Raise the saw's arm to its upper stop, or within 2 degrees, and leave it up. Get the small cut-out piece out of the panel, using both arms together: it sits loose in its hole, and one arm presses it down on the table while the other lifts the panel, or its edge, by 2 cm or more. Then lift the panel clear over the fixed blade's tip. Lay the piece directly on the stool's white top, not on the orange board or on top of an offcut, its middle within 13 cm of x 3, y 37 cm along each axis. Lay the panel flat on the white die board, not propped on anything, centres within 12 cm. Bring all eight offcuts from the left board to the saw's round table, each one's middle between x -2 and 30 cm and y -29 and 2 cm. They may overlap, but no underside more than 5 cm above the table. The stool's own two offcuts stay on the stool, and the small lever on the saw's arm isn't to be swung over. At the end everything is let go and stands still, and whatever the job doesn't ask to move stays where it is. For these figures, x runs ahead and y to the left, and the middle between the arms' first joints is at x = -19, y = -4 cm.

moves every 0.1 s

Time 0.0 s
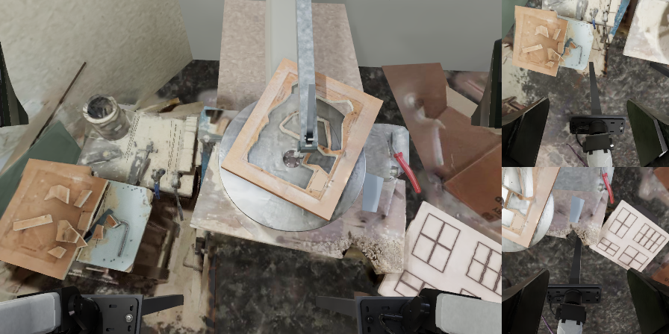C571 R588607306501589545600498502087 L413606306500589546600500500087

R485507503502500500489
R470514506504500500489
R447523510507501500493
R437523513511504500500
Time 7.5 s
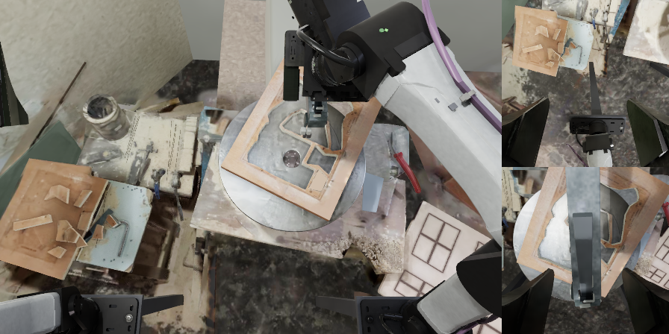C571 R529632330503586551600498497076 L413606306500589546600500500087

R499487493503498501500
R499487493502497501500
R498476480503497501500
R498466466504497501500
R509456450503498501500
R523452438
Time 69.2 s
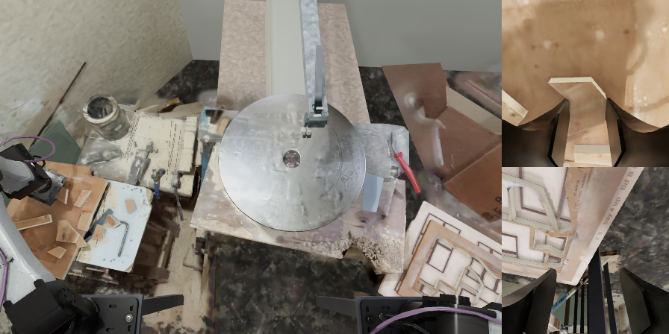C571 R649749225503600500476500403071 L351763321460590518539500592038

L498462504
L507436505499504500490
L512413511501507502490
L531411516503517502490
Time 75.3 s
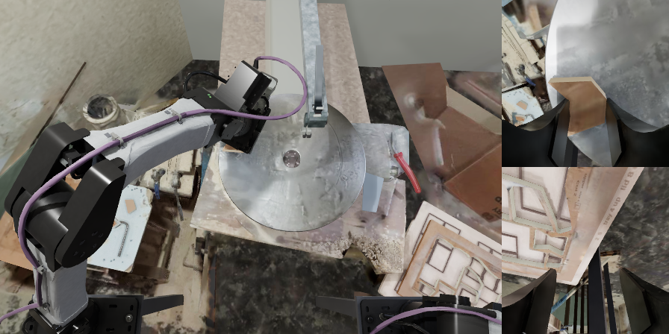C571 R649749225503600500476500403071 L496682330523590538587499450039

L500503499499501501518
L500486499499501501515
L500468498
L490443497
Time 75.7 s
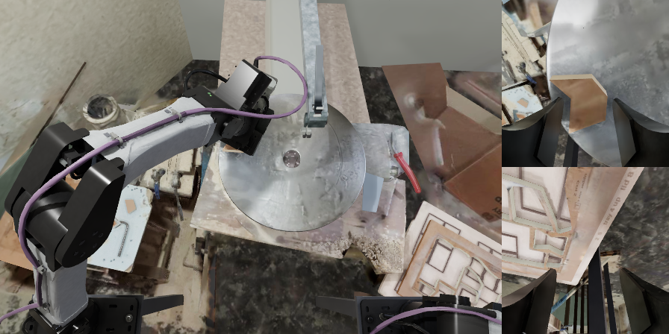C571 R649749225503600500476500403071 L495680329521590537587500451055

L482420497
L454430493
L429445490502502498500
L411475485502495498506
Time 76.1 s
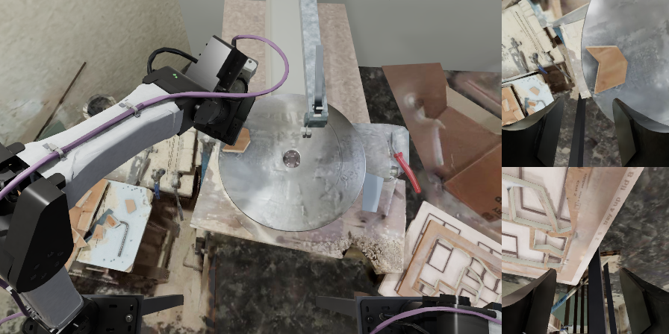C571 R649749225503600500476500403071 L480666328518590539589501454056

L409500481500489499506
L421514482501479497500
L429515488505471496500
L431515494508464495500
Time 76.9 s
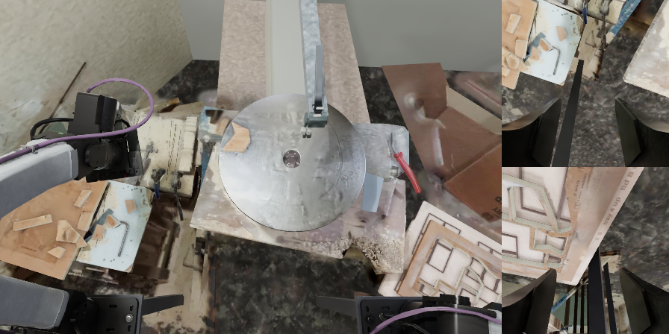C571 R649749225503600500476500403071 L426688312490593534598503521061

L425524502511458501500
L423529501510458501500
L422534497507459502500
L421534496507459502500
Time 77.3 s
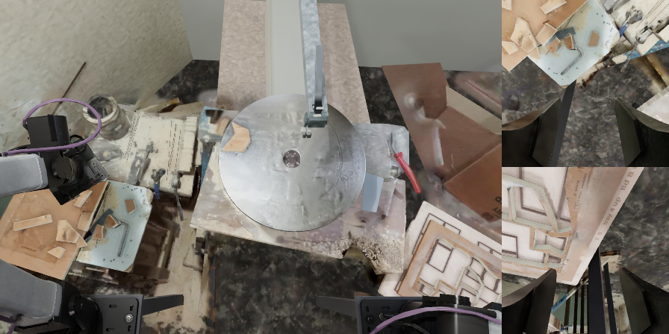C571 R649749225503600500476500403071 L402701308474592528578503563061

L420533497507459503500
L419533497507459504500
L418532499507459505500
L414530504508459506500
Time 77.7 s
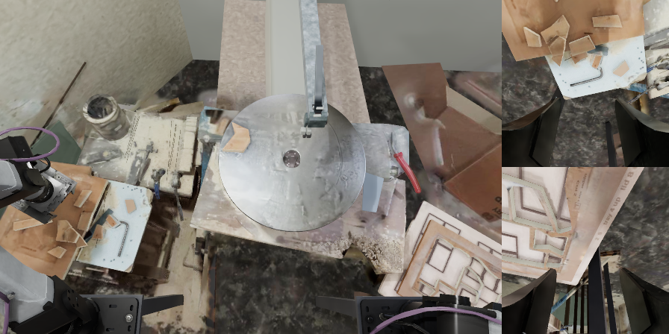C571 R649749225503600500476500403071 L379716301464593513543504590061

L412530503507459506500
L412532498505458506500
L414533493503458505500
L427537491502462504500
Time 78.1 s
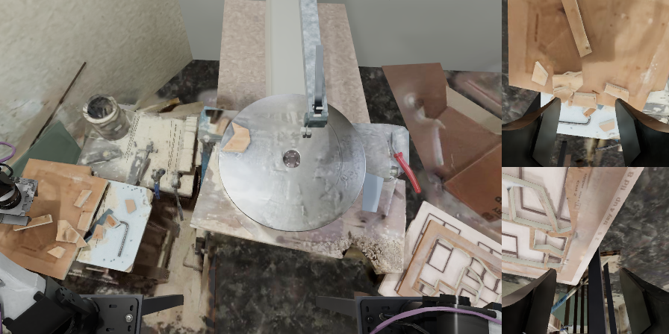C571 R649749225503600500476500403071 L351730301456590501501500600061

L439541488500465502500
L462546487498477500500
L476549488497487498500
L487545491497494498500
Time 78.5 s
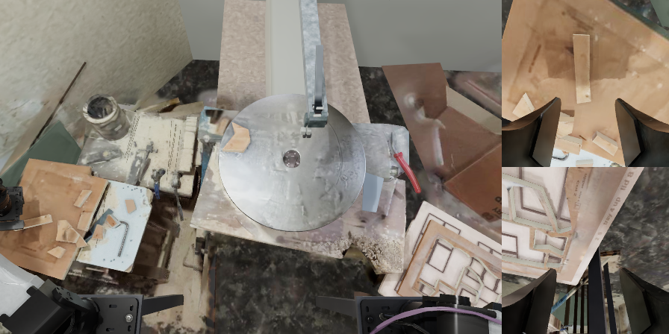C571 R649749225503600500476500403071 L338746298457590491478499598061

L489541495498497499500
L490522498
L490507500
L488496502
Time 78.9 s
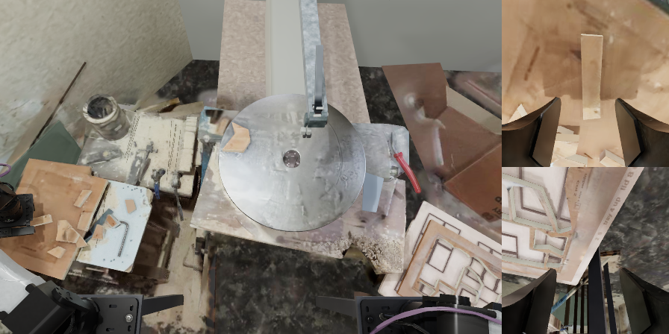C571 R649749225503600500476500403071 L339756296460591488477502597061

L487494503501498503500
L487494503501498503500
L488494502
L488494502
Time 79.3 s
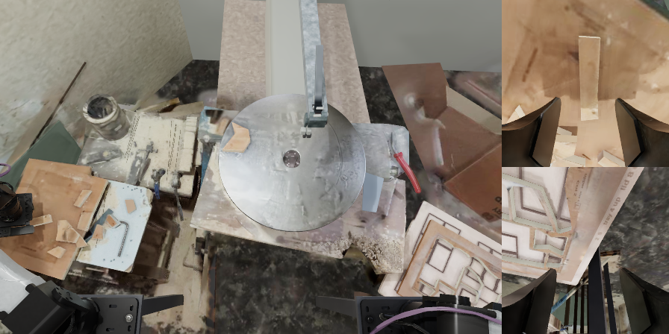C571 R649749225503600500476500403071 L339756297459590489477501597061

L489494501
L489494501
L489494501
L489494501
L489494501
L489494501
L490495501
L493495501
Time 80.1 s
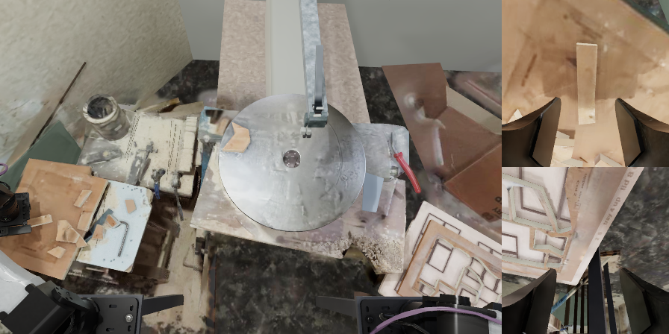C571 R649749225503600500476500403071 L336755297457590489476500597061

L497497500
L499497500
L499497500
L499497500
L500497500
L499497500
L499497500
L499497501
L499497501
L499497501
L500501500
L500504498
L501508498
L502512497
L502517497
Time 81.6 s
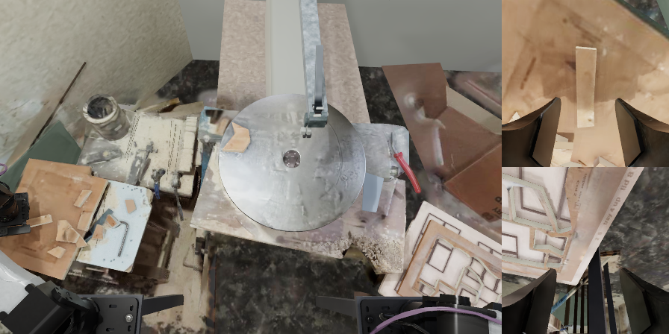C571 R649749225503600500476500403071 L336756297457590489475500597061

L503520497
L502519497
L502515498
L501512499
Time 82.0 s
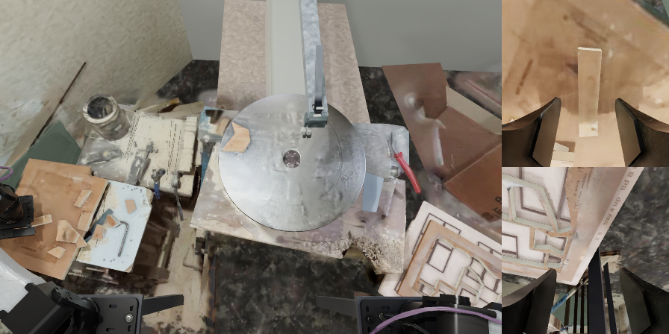C571 R649749225503600500476500403071 L336761296458590488475501597061

L501510500
L500510500
L502511499
L502509498
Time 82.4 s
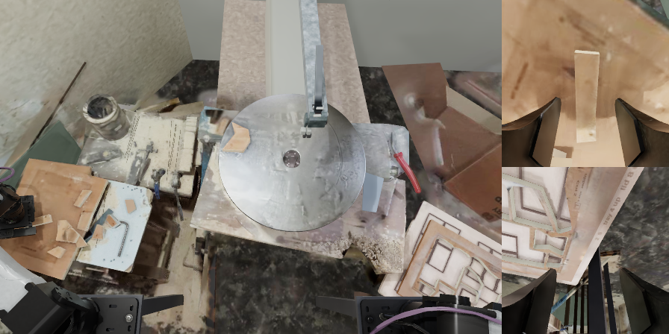C571 R649749225503600500476500403071 L336763297457590489475500597061

L503507498
L502505498
L502505498
L502505498
L502505498
L502505498
L503505498
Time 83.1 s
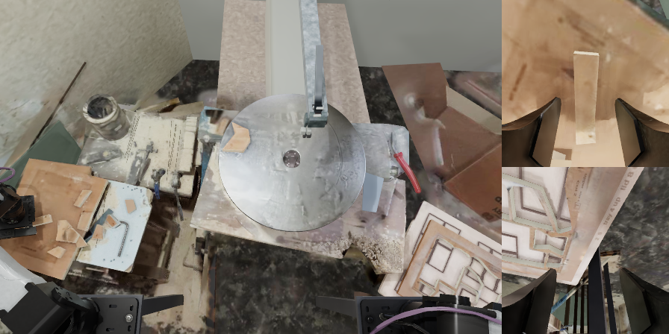C571 R649749225503600500476500403071 L336763297457589489475500597061

L504505497
L504505497
L504505497
L504505497499501498460
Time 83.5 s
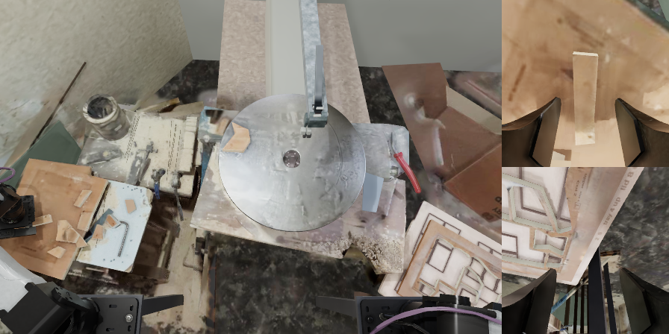C571 R649749225503600500476500403071 L335763297456589489475500597054

L504505497499501498460
L505505496499501498461
L507505495499501498485
L507505496499501498486
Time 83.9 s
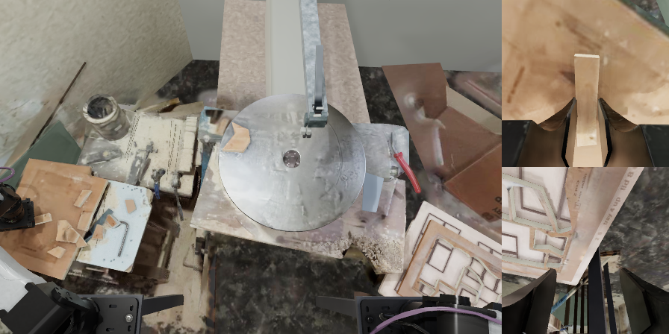C571 R649749225503600500476500403071 L335763297456589489475499597022

L507505495499501498486
L507505495
L503500498
L500495501
L499478501
L498461502
L507435503499504498490
L512412506500506499490
L531409510502513501490
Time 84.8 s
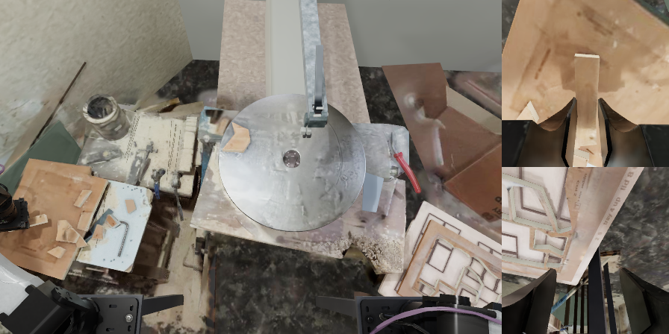C571 R649749225503600500476500403071 L338748294458590488475502597022

L550420509502519501490
L572437508501525500490
L579447508501527499490
L575446510503527500490
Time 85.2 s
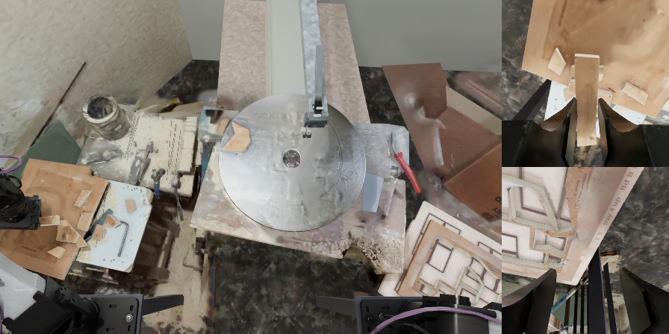C571 R649749225503600500476500403071 L362729292458590493495506600022

L569442514505526502490
L569441515507526502490
L573443511506526500490
L577447504503524499490
